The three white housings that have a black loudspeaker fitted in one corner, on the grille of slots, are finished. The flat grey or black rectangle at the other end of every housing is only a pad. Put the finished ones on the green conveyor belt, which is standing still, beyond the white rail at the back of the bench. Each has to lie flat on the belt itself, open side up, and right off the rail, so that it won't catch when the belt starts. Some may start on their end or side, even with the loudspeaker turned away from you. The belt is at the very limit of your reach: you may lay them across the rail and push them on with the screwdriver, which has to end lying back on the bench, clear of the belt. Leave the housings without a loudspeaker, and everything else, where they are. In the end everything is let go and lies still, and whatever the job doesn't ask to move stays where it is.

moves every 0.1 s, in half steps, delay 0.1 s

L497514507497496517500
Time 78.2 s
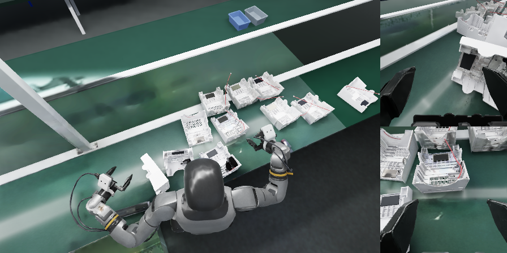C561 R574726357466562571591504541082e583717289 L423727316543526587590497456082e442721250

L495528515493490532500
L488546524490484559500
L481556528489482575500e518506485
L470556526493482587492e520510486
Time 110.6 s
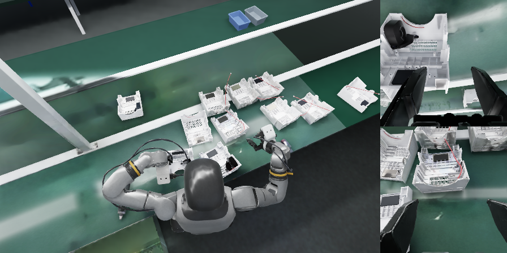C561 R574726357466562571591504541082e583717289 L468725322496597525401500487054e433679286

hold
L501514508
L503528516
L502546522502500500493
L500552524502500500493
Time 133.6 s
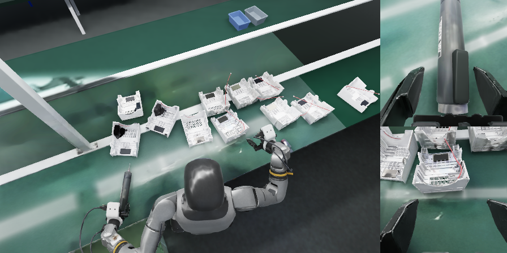C561 R574726357466562571591504541081e583717289 L416759288498561580600506498059e452708233

L504520513496502499460
L505512503498500498460
L504508499498500498460
L500506500498500500463
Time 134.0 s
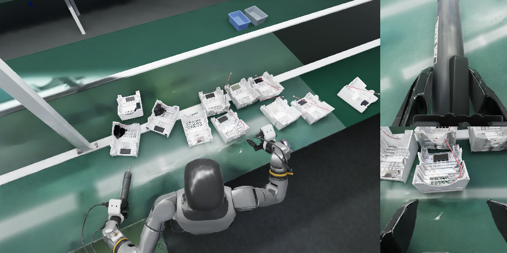C561 R574726357466562571591504541081e583717289 L416762290499561579600505497038e451710234

L500506500498500500463
L500506500498500500463
L503484508496502503490
L504464513497504507490
L508450531494516521490
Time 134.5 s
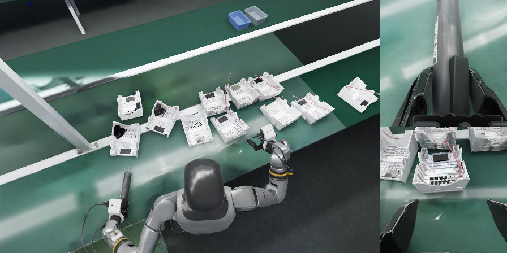C561 R574726357466562571591504541081e583717289 L417761290499563577600506496038e451708234

L509442549496528533490
L511444561495536541490
L510454555495536540490
L507462550495532538490
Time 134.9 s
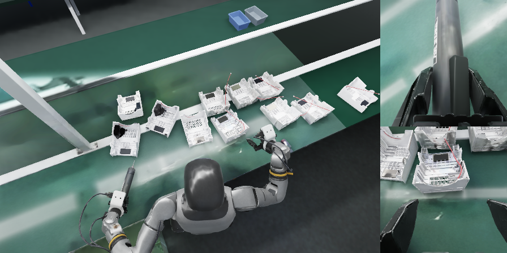C561 R574726357466562571591504541081e583717289 L418754296498569572596522481038e448701234

L506462546497530537490
L504472532498518525490
L502480520502510512490
L498486513505504505490
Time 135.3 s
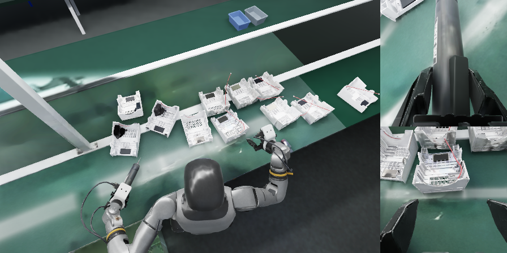C561 R574726357466562571591504541081e583717289 L419750301497573569587536466038e446697235

L500488510507502503490
L500490510507502503490
L500490510507502503490
L500490510505502503490
L501492506
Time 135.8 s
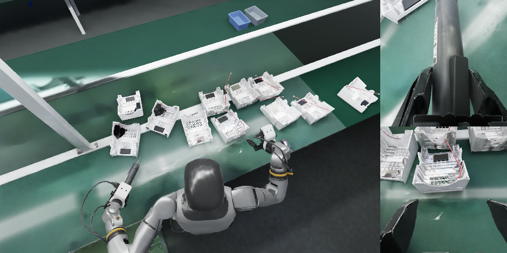C561 R574726357466562571591504541081e583717289 L419750302496572569586537466038e445697235

L501496504
hold
hold
hold
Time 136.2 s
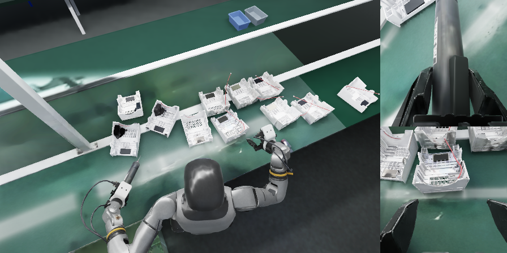C561 R574726357466562571591504541081e583717289 L419749302496571570586539466038e445697236

L504504511
L509508525
L503514542500502498490
L495520550
L482516546
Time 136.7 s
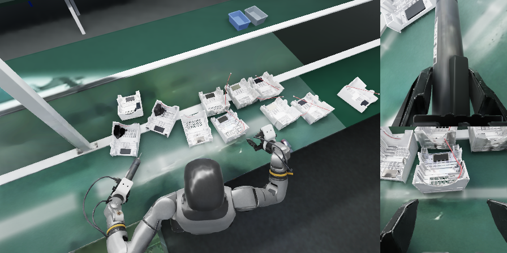C561 R574726357466562571591504541081e583717289 L420749308497570571585540465038e442698238

L472512536496496501490
L468506536499498504490
L463500543501500508490
L457498553502500510490
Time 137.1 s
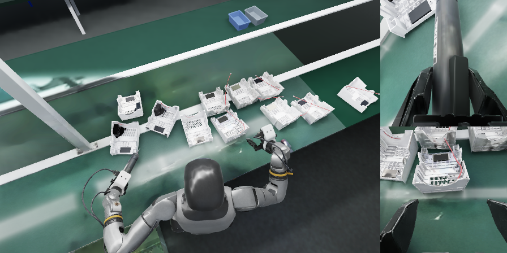C561 R574726357466562571591504541081e583717289 L415751316496570571584541465038e437701245

L451498558502500514490
L448498560503500516490
L446496559504500520490
L446498561502502522490
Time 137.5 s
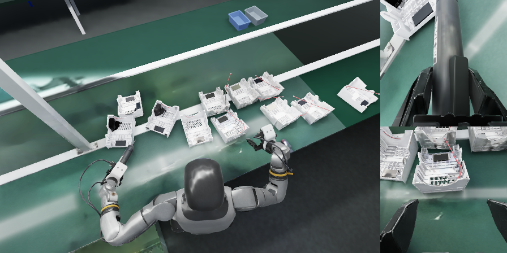C561 R574726357466562571591504541081e583717289 L408750327491568573580548465038e432703254

L446502561502502524490
L444504561501500526490
L446508559501500526490
L446506561499500527490
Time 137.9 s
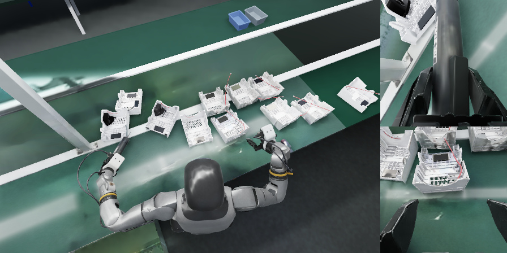C561 R574726357466562571591504541081e583717289 L399750339484564575573559466038e429706266

L444506561499500527490
L448508552498500525490
L451508543496498523490
L457502534496498521490
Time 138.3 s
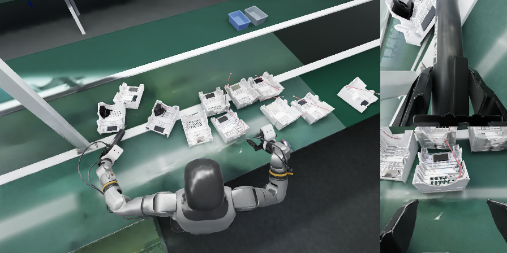C561 R574726357466562571591504541081e583717289 L392751351478560577566568467038e430712280

L461496529497498517490
L472490515498500513490
L480486504498500511490
L486486499499500508490
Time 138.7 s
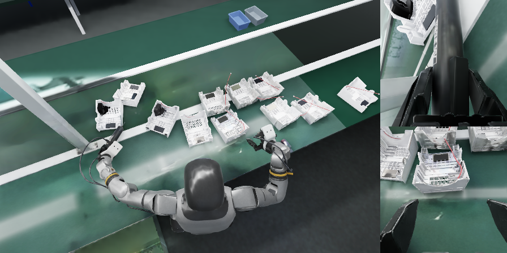C561 R574726357466562571591504541081e583717289 L389753356474559576562571466038e433713290

L488484500499498506490
L488484500
L490484502
L490486502
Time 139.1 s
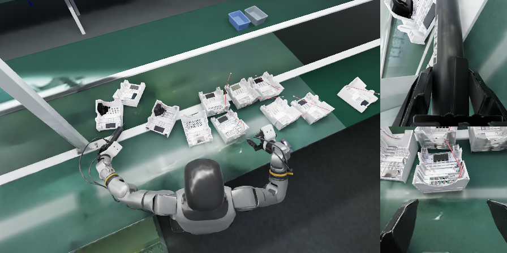C561 R574726357466562571591504541081e583717289 L388753356473559576560572465038e432713290

L492488503
L494490503
L496492503
L501494504
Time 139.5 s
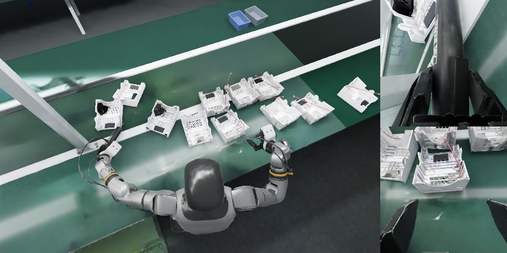C561 R574726357466562571591504541081e583717289 L387752356472560575560572465038e432712291

L501494504
L501496504
hold
hold
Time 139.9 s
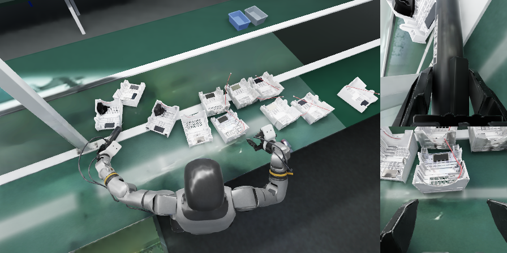C561 R574726357466562571591504541081e583717289 L387752356472559576560572466038e432712290

hold
hold
L506492479
L511484459
L546460439508516501490
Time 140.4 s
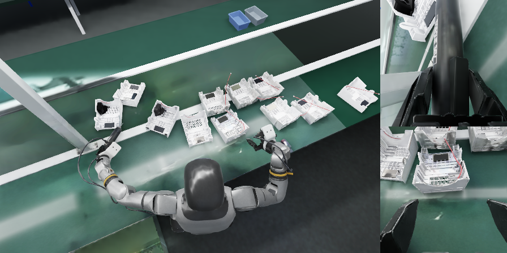C561 R574726357466562571591504541081e583717289 L387752352471560575559573465038e431711286

L580440439518532501490
L618430456529550503490
L640422489539562501490
L644426497541560501490
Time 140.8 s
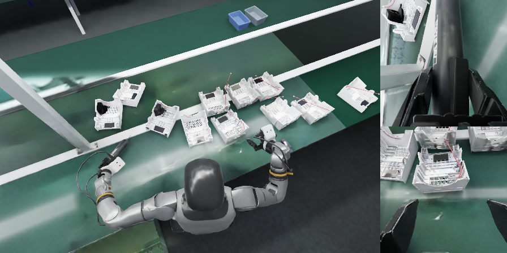C561 R574726357466562571591504541081e583717289 L399748337484558580550574456038e429702265

L637444480531552505490
L633474462519538505490
L631486462515530503490
L624502478512518508490
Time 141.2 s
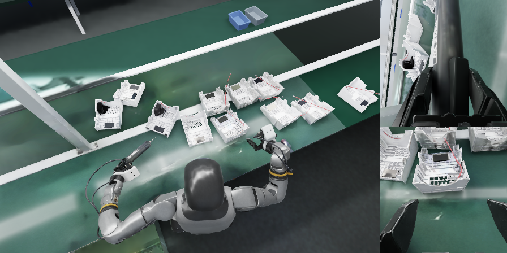C561 R574726357466562571591504541081e583717289 L428741332513544589535582455038e432700254

L614518488506506511490e522526466
L580532516499488516490e508542497
L549540538493476519490
L517532525491480516490
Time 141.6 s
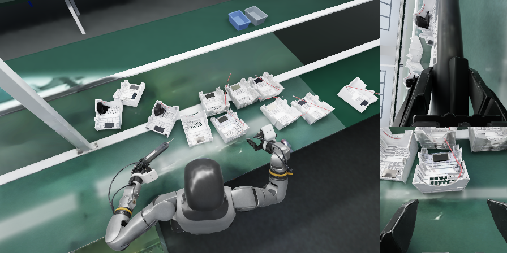C561 R574726357466562571591504541081e583717289 L444743335511540591529586458038e434703251

L499530496489486508490
L493522483492494501490
L498508490
L499504492
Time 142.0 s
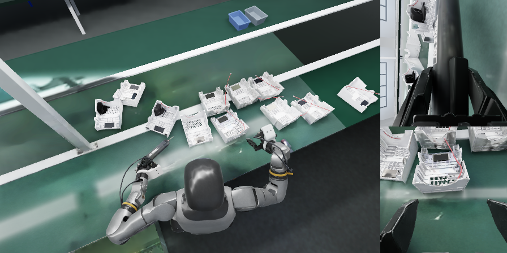C561 R574726357466562571591504541081e583717289 L445746337503544590528586457038e433707255

L497504492
L499502494
hold
hold
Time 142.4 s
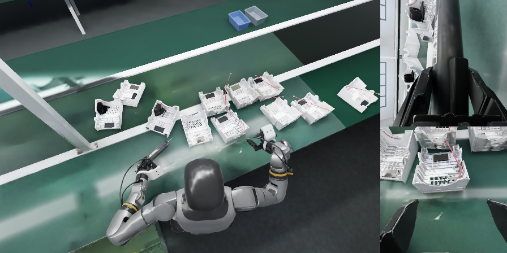C561 R574726357466562571591504541081e583717289 L445747336503544590529586457038e433707254

hold
hold
L499506514500498502490
L499516531
L498526545
